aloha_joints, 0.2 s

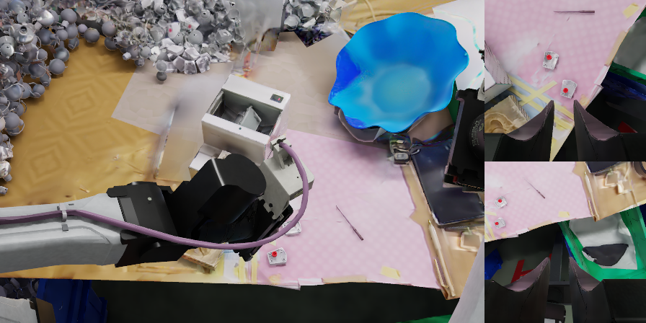R joints -11 86 111 -87 -6 -9, 280 -271 316, 48 1 -88, -1 -100 -1, 19. L joints -52 79 50 -11 -7 -5, 245 -60 139, 57 -54 -62, -69 -72 0, 20. Camera -63 -99 802, 52 14 -84, 26 -97 0
[-0.916, 1.373, 0.877, -0.185, -0.119, -0.092, 0.23, -0.191, 1.498, 1.937, -1.512, -0.099, -0.153, 0.22]

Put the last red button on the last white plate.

[-0.939, 1.330, 0.873, -0.232, -0.165, -0.129, 0.23, -0.191, 1.498, 1.937, -1.512, -0.099, -0.153, 0.23]
